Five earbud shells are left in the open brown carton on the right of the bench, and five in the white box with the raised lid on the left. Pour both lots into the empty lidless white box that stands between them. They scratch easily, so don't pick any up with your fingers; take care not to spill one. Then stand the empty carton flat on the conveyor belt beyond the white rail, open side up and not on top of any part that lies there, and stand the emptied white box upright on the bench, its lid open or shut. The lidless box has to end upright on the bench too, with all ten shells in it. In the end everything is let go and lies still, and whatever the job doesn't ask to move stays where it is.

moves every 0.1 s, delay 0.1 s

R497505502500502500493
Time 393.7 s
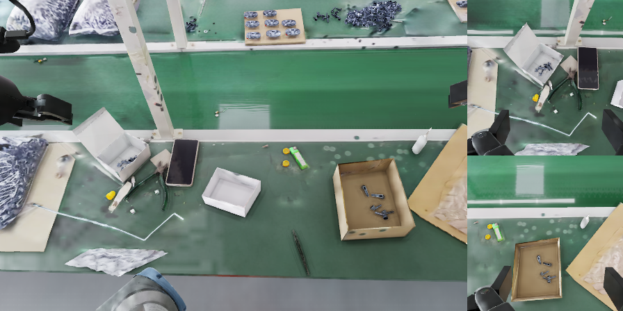C556 R591605345500585552600502497087 L409613349502589545600498499088

R494510505501505499493
R487524511502511498486
R481535516503516497492
R475547520503522497485
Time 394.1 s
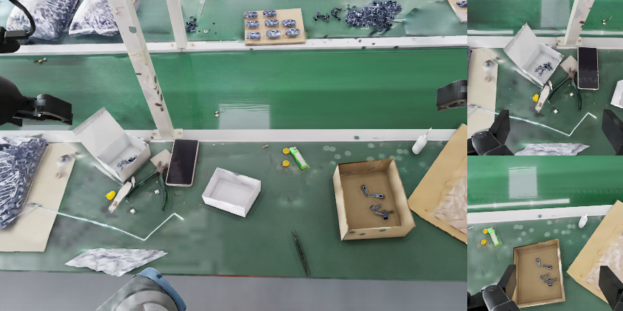C556 R588611347506585553599501488076 L409613349502589545600498499088

R473552523504525497492
R472556524504526496485
R472556524504526496493
R473556523504526496486
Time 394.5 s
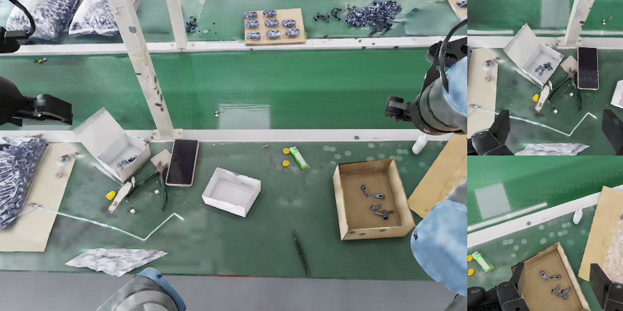C556 R579630356526581552591498458061 L409613349502589545600498499088

R474557523504527496492
R476557522504528495486
R477556522504528495492
R479555521504528496485
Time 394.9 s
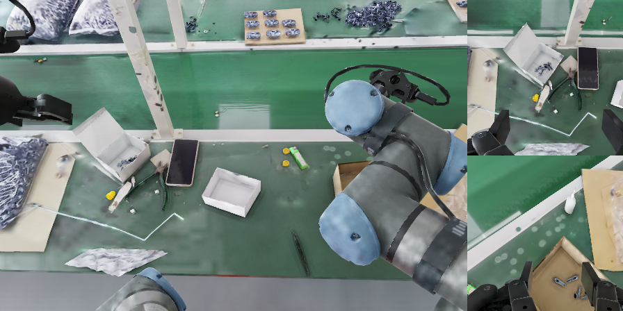C556 R569651364548577543570496429046 L409613349502589545600498499088

R481555520504528496492
R485553518504529496493
R489552517504530496500
R496543512504526496500
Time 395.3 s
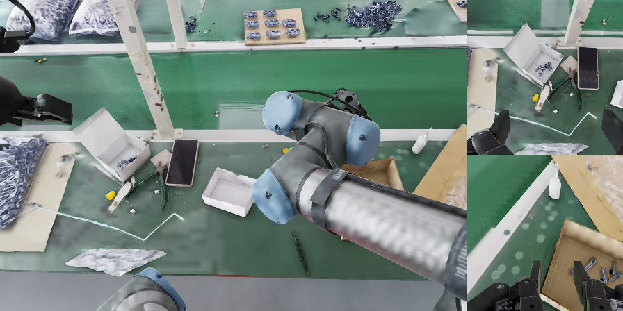C556 R563671372565572525539497408035 L409613349502589545600498499088

R501535509503522496500
R504521504502514498500
R505514503501510499500
R503506500501504500500
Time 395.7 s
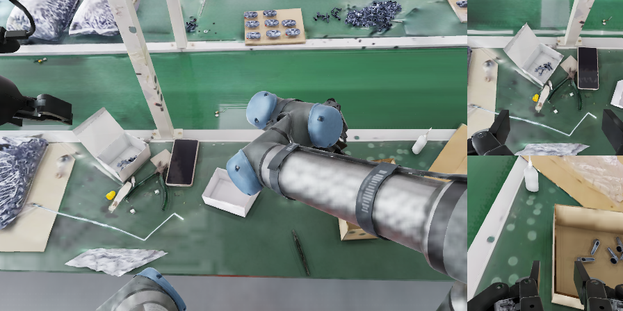C556 R563683375572568510515499401035 L409613349502589545600498499088

R501503501
hold
hold
hold
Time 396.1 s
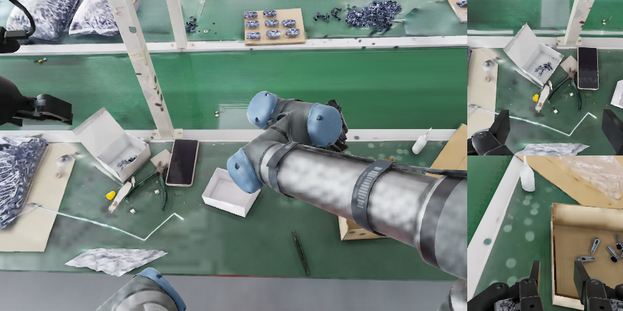C556 R564684375572568509512500401035 L409613349502589545600498499088

R505504501
R510508502500501500500
R519520502
R523529503499502500500
R525534502
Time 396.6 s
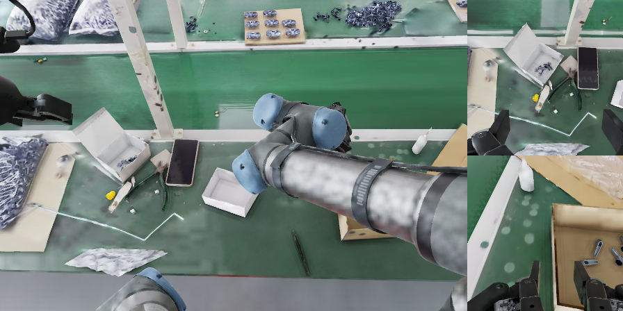C556 R568688375572569508511500401035 L409613349502589545600498499088

R523533503
R516525501500500499486
R511517501500500499486
R505507500500500500465
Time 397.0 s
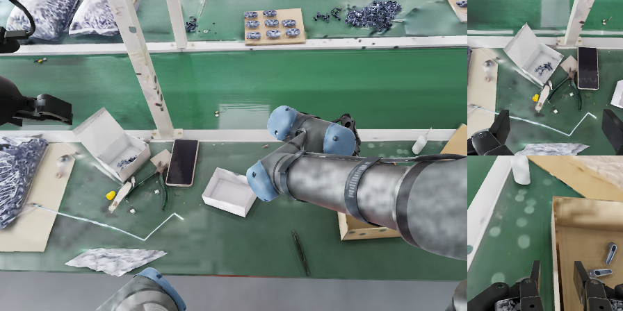C556 R575699376573568507510500401028 L409613349502589545600498499088

R503503500500500500478
R501501500500500500480
hold
hold
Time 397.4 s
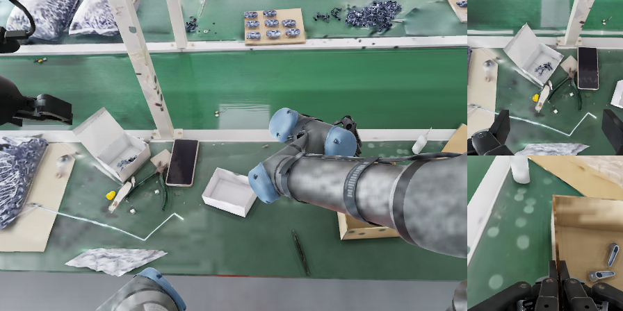C556 R576700376573568508510500401004 L409613349502589545600498499088

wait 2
R500493499
R499486498
R488470490
R478460483500501501496
R461455471497502504496
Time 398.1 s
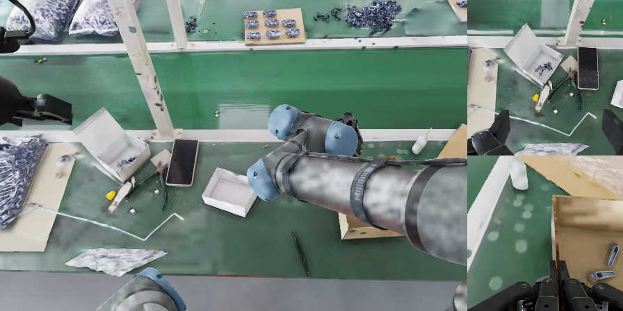C556 R574694374573568507510499401004 L409613349502589545600498499088

R452459464493503506496
R441466460489503509496
R439472460487504511496
R436479464485504514496
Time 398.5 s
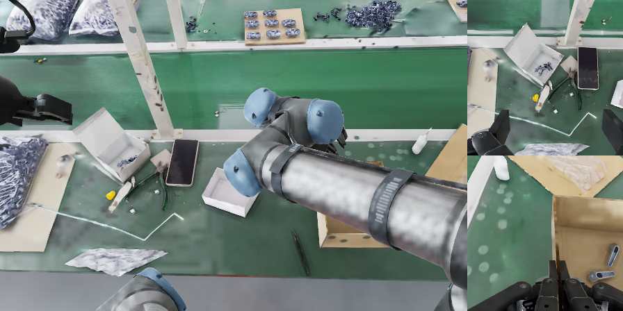C556 R556680361567574497507490401004 L409613349502589545600498499088

R434483466484504515496
R432487473483503516496
R431489476483504516496
R430491484483504518496
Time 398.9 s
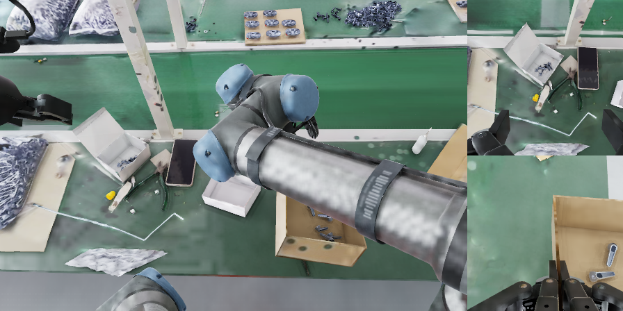C556 R532674350551583478506471404004 L409613349502589545600498499088

R430492488483504518496
R429493497483504519496
R430494503483505519496
R430496513485505519496
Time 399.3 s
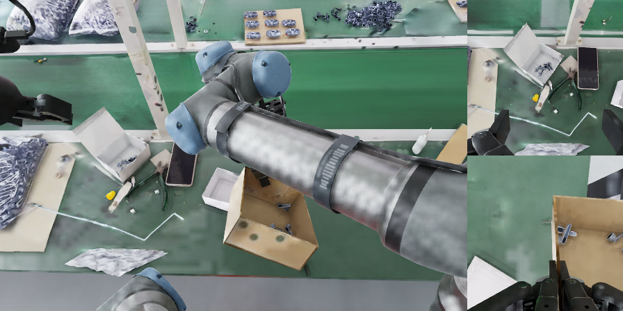C556 R506671347529586457510453412004 L409613349502589545600498499088

R430497518486505519496
R432498526487505518496
R434499530488505517496
R445501530491504513496
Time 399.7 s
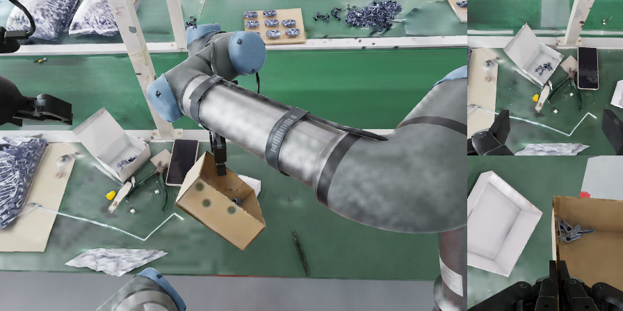C556 R480670354505581441517442421004 L409613349502589545600498499088

R455501527494504510496
R471501519496503506496
R480500513498502503496
R491500505
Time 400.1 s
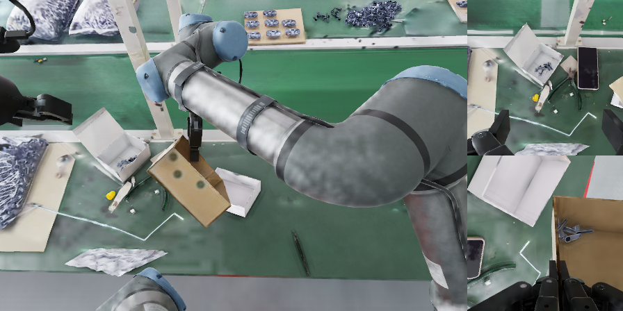C556 R465670364493576436521438424004 L409613349502589545600498499088

R496500502
hold
hold
R501499499499499504496
R503498498499497507496
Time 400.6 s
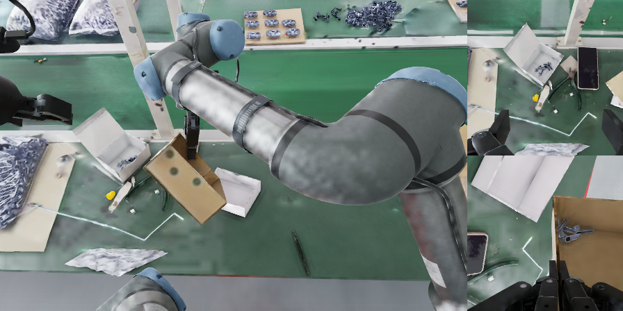C556 R463671365492576435521438424004 L409613349502589545600498499088

R509497497498495515496
R513496496497493520496
R517497496496493525496
R518498496496493526496
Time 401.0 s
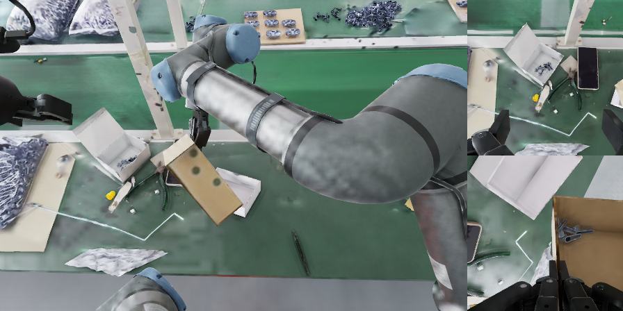C556 R467671363482571432538441428004 L409613349502589545600498499088

R519500498496495527496
R519500500496495527496
R519501503496497525496
R519501503496497524496
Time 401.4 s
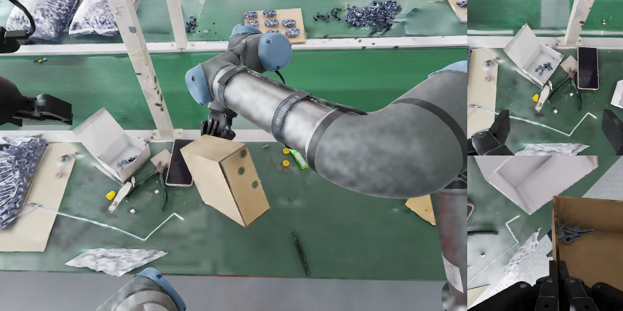C556 R474671363465559427561455435004 L409613349502589545600498499088

R518503503496499522496
R517504503496499521496
R516506504495500520496
R516507504495501520496
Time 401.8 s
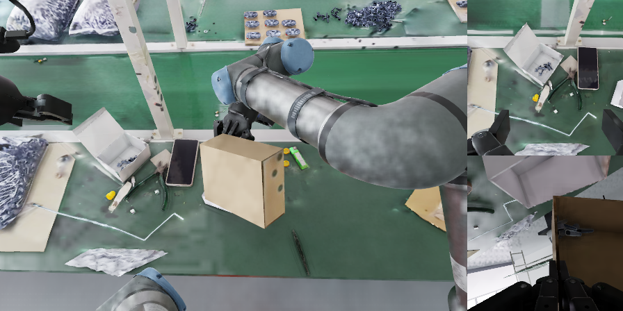C556 R480672363451543424573471438004 L409613349502589545600498499088

R515506505495502519496
R516505505495502519496
R515503505494502519496
R515501505493503519496
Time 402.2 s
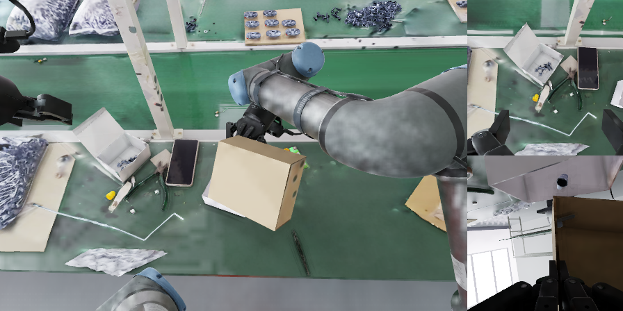C556 R486674365442524423577486438004 L409613349502589545600498499088

R514500505493504519496
R515500505493504518496
R513502505493504516496
R511503504493504514496
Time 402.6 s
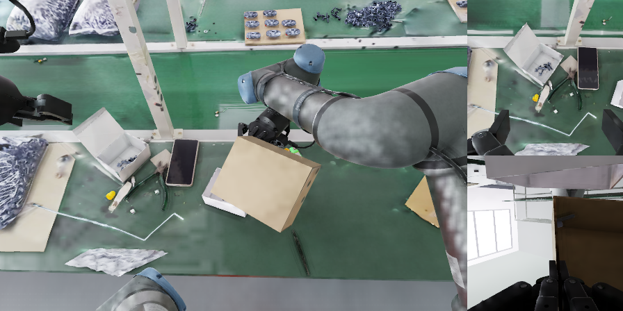C556 R492674366435503424576499435004 L409613349502589545600498499088

R507504503495503510496
R504503502497502507496
R502501501499501503496
hold
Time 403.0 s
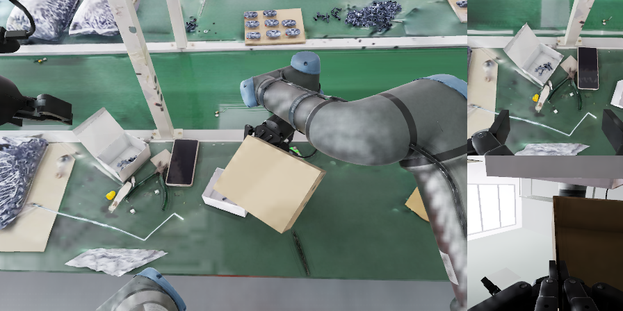C556 R494676367433490427573504432004 L409613349502589545600498499088

hold
hold
hold
R499497499502500498496
R498496498504500496496
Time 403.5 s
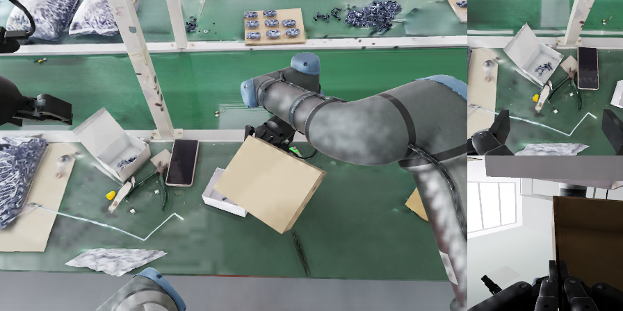C556 R494676367433490427573504432004 L409613349502589545600498499088

R494491493510500492496
R491488489514499489496
R488484483520498484496
R486485480522498482496
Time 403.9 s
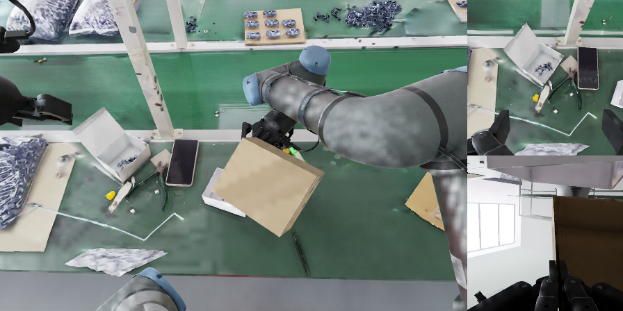C556 R492673364433507426574505433004 L409613349502589545600498499088

R485486478525497480496
R485488478526497480496
R488492482528495479496
R490494486530494479496
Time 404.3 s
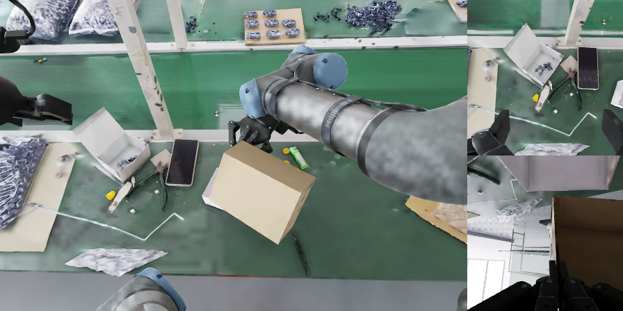C556 R487668357443547433578506438004 L409613349502589545600498499088

R495494497532492479496
R499492504532492480496
R507492516532491481496
R511493523532490482496
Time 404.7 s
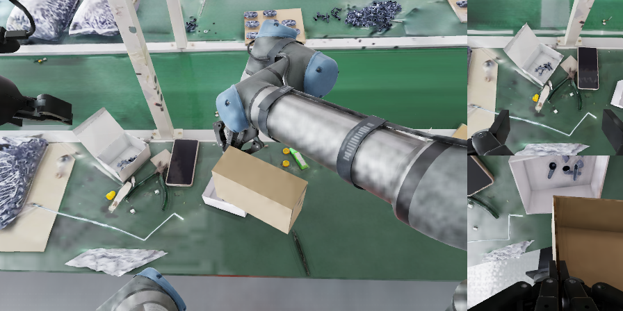C556 R486666356466582455586507449004 L409613349502589545600498499088

R518498535532489484496
R521500542532488485496
R527508551531488487496
R530513554530488489496
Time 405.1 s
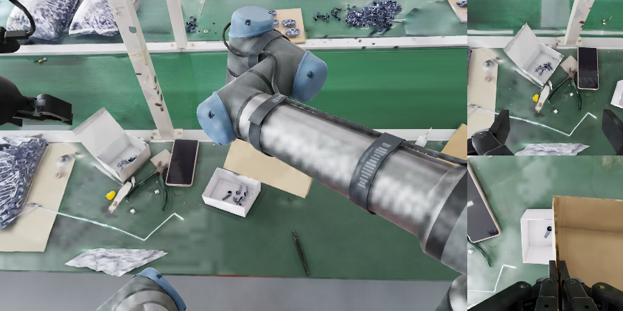C556 R493665369490599490593506464004 L409613349502589545600498499088

R533520558527489491496
R534523558526489492496
R535526561524489493496
R536528560523489494496
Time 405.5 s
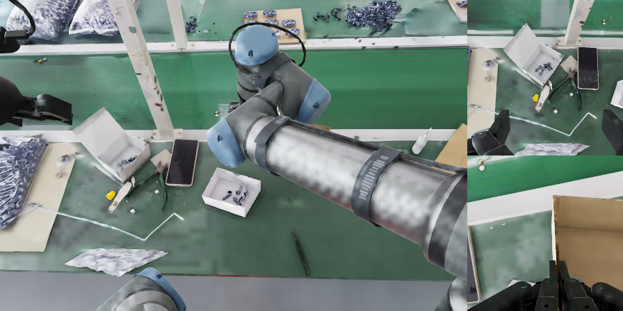C556 R505672391501597525598504480004 L409613349502589545600498499088

R536528562522490496496
R537528561521490496496
R537528562520491497496
R537528562520491497496
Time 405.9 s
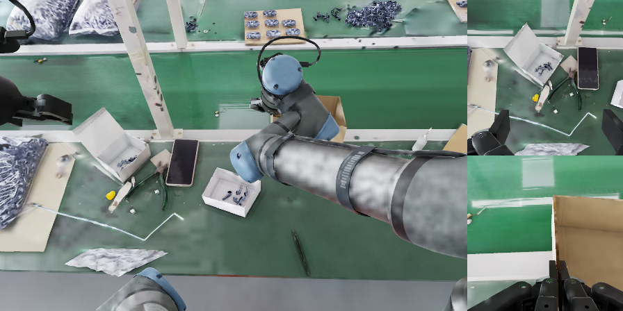C556 R518681414501586551600502494004 L409613349502589545600498499088

R535530561519491499496
R535532560517491499496
R528533550512492500496
R523531542507494500496
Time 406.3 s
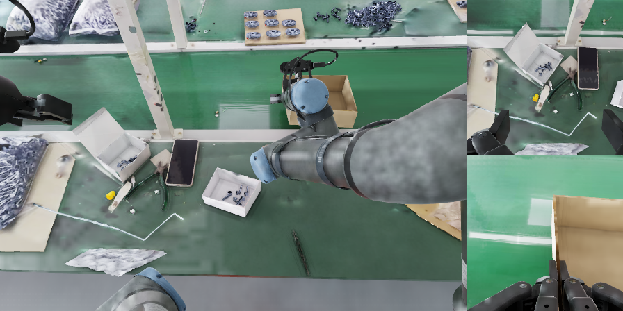C556 R532692436495572570600501506004 L409613349502589545600498499088

R514527526503496500496
R510524517
R504517506
R502512503
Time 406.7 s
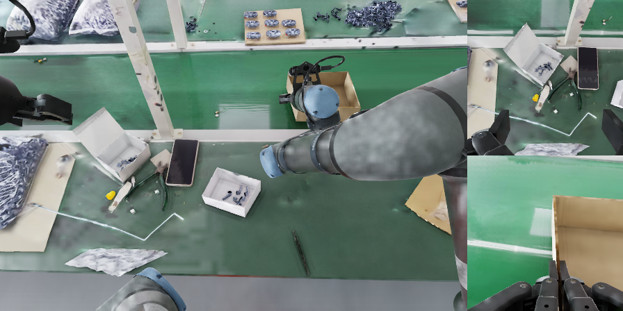C556 R537701445492568573599500511004 L409613349502589545600498499088

R500506501
R500504501
hold
hold
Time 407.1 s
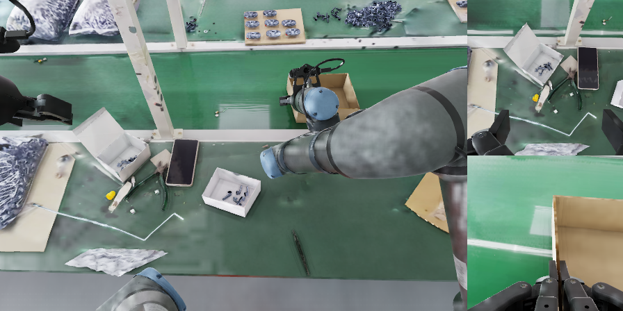C556 R537703446492568573599500511004 L409613349502589545600498499088

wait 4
R500500500500499500532
R500500500500499500532
R500499500500500500531
R500500499500500500519
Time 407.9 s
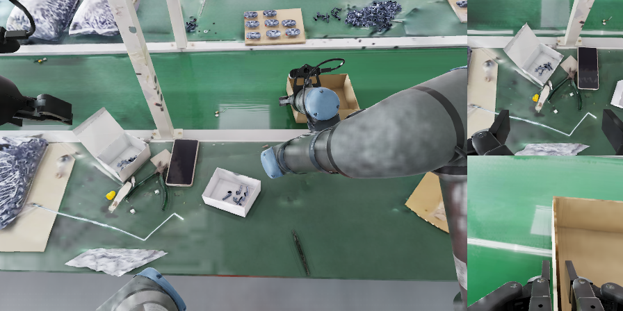C556 R537703446492568573599500511023 L409613349502589545600498499088

R500494496500500500506
R501489492
R506474482
R510464473499501500500
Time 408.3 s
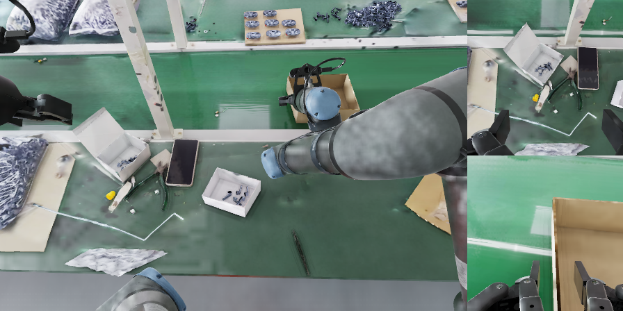C556 R538701444492568573599500511035 L409613349502589545600498499088

R517453463498501500500
R522450458497501500500
R529450455497501500500
R532451455497502500500
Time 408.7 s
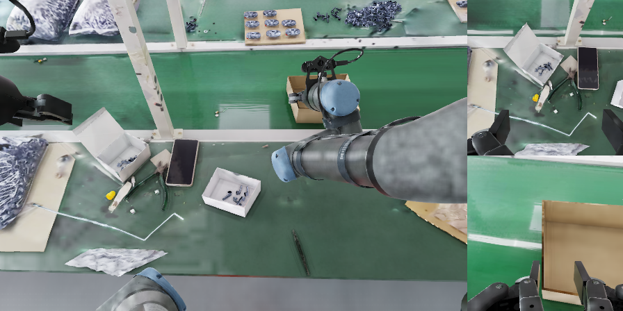C556 R544685430493570571599500510036 L409613349502589545600498499088

R535454455497502500500
R536455455496502500500
R538458455496502500500
R538458455496502500500
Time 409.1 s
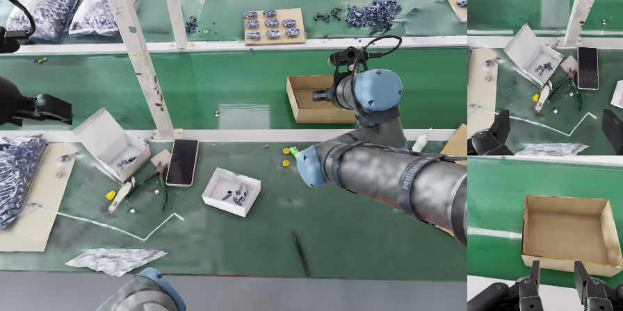C556 R557668414494573568600501508036 L409613349502589545600498499088

R540460455496502500500
R541460455495503501500
R542461454495503501500
R542462454495503500500
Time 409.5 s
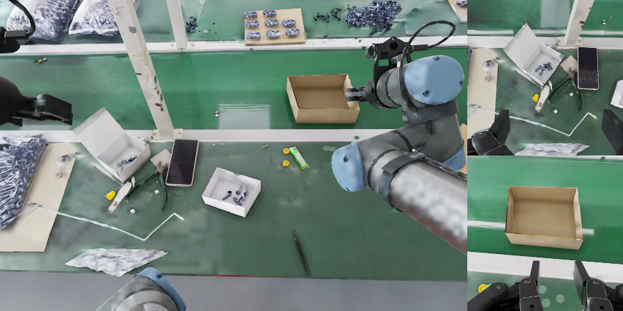C556 R571653397496577563600501504036 L409613349502589545600498499088

R543463454495502500500
R544464455495502500500
R540466460496502501500
R536470464496502500500
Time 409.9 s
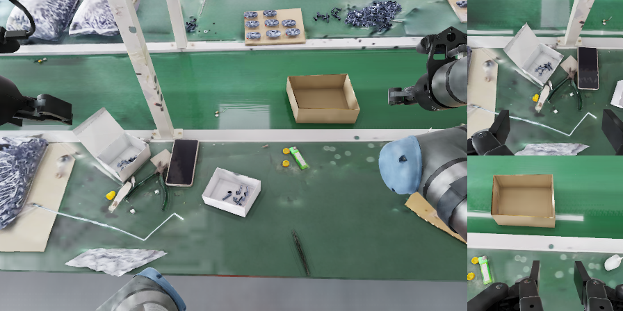C556 R587640380498581558600502501036 L409613349502589545600498499088

R525479475497502500500
R517485483
R507494493
R503497496
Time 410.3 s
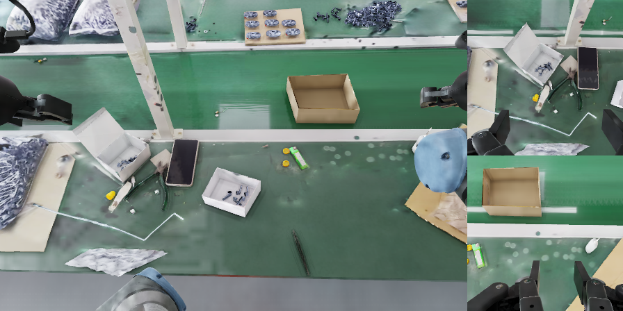C556 R595633371499583555600502499036 L409613349502589545600498499088

hold
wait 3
L500506502501501500491
L499513504502503500491
L498531511504507500482
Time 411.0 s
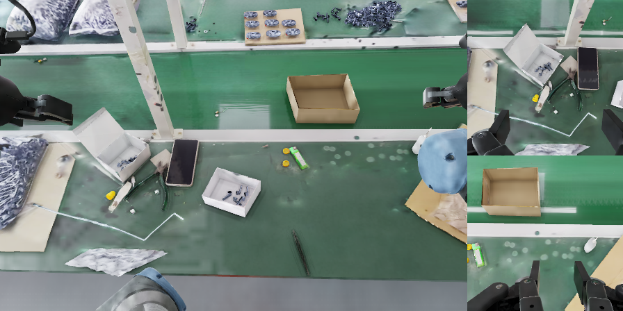C556 R596632371499583556600502499036 L409614349503589545600498498083

L497544516505510500491
L496559521506513500482
L496565523507514500491
L496570524508515500482
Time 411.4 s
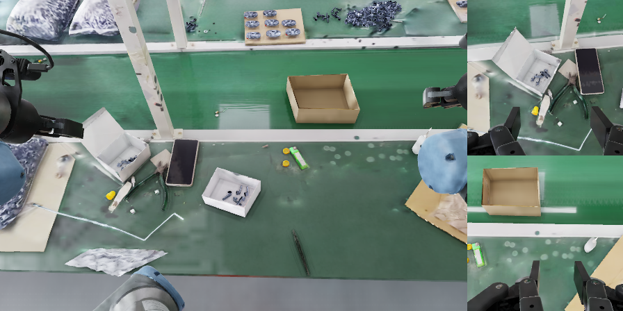C556 R596632371499583556600502499036 L408631356509586550599499484065

L497570525509515500490
L498570525509516500482
L499570526508516500490
L501568525508516500485
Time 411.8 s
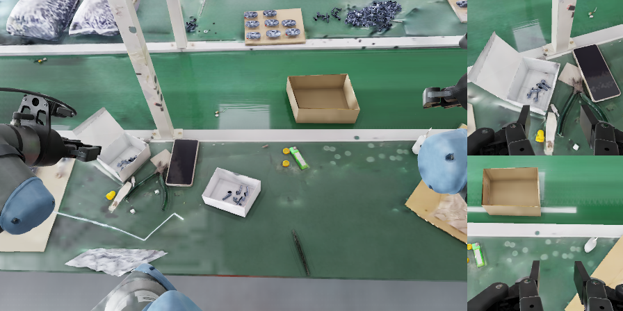C556 R596632371499583556600502499036 L407657365520580557594502465047

L502566525508516500494
L505556522508514500495
L505547519507513500500
L505530513505509500500
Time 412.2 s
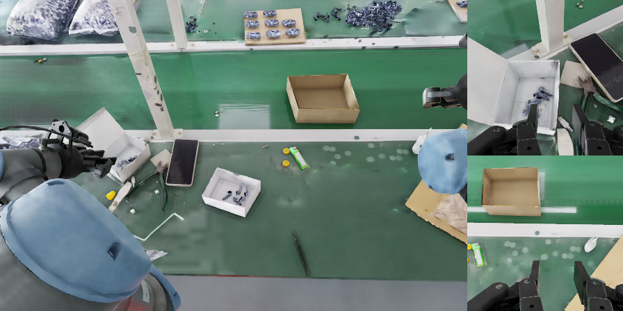C556 R596632371499583556600502499036 L408680374531574560585506448036

L504520509503506500500
L503508504
L502504501
hold
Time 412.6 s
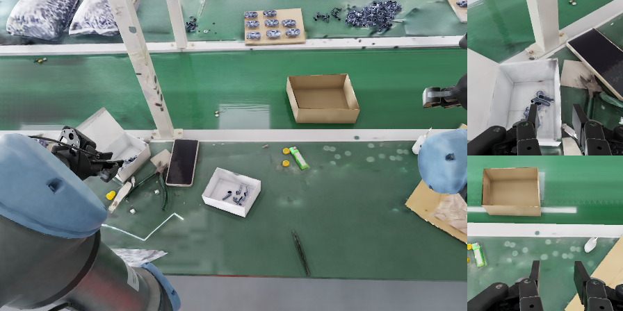C556 R596632371499583556600502499036 L409686377535572561582509443036

hold
L504505502
L507510505500499500500
L510522511
L511530515
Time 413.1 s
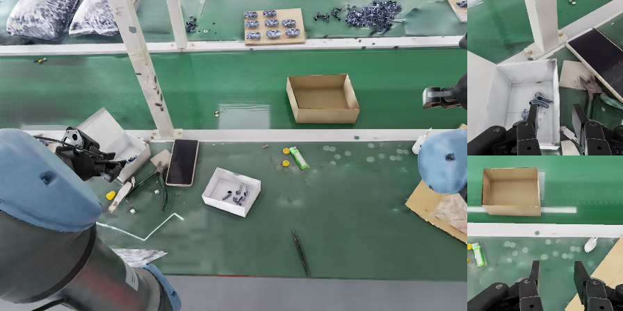C556 R596632371499583556600502499036 L410689378535571561582509443036

L511534517
L510532516
L506523513500499500486
L504516509500499500486
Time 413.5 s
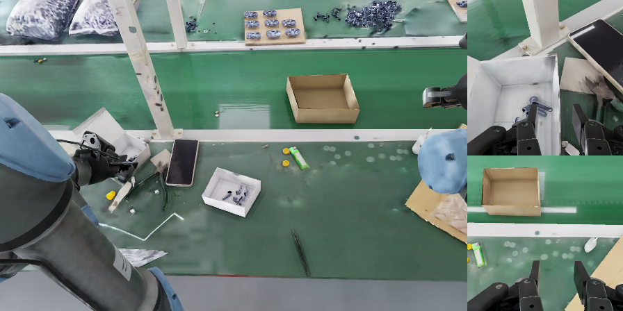C556 R596632371499583556600502499036 L414700384534571561582509444036

L502506504500499500465
L501503502500500500478
L500500500500500500479
L500500500500500500494
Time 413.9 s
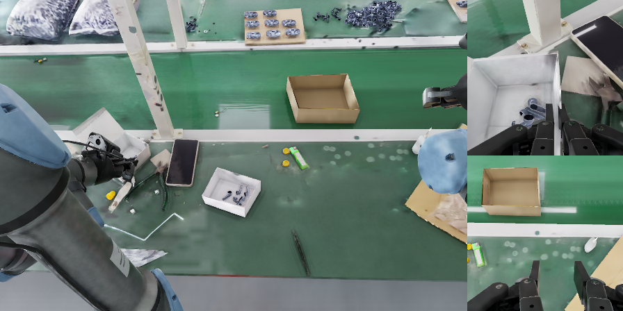C556 R596632371499583556600502499036 L415703386534571561583509444005

hold
hold
L500493500
L500486500
L506468493500501501498
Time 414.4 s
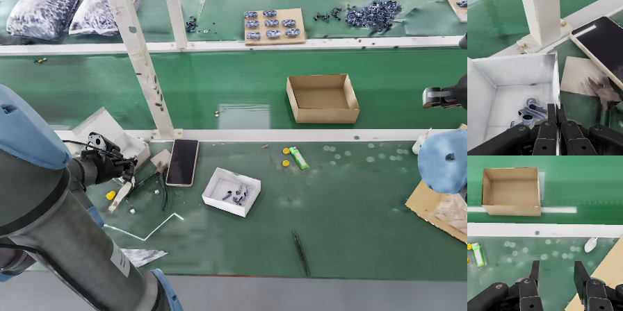C556 R596632371499583556600502499036 L415702385534572561583508444003

L511456485
L523451470496501508498
L529456461492500514498
L536467456488501521498
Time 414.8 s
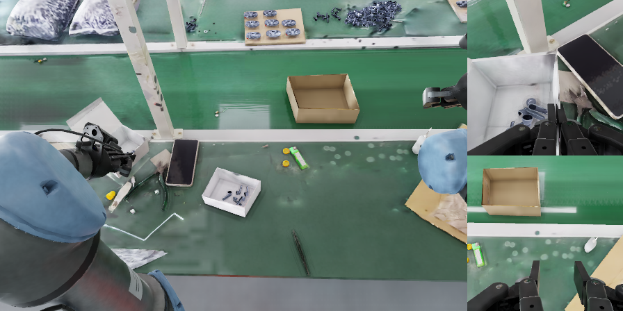C556 R596632371499583556600502499036 L420687378530575559582511443003

L537477457487501523498
L540486460486501525498
L540488463486500526498
L542492468488501527498
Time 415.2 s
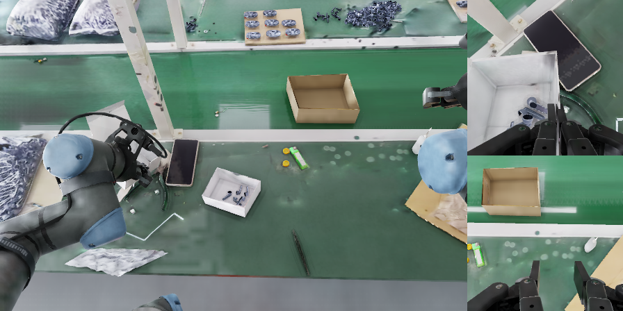C556 R596632371499583556600502499036 L434679362506589544575525439003

L543494470490502528498
L545497474493503528498
L546498476495504529498
L548501479498505528498
